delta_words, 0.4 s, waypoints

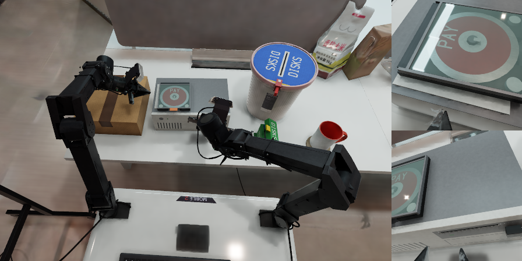R 51 673 493, -13 47 87, 93 37 -6, 20. L -192 711 640, 80 57 19, 23 1 -97, 0. Camera 864, 1 84 54, 100 -1 0

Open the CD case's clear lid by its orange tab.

R left 69 down 11 away 19 tipaway 4 cw 18 tipleft 33 close 1 L right 8 up 8 near 4 cw 1 tipright 3
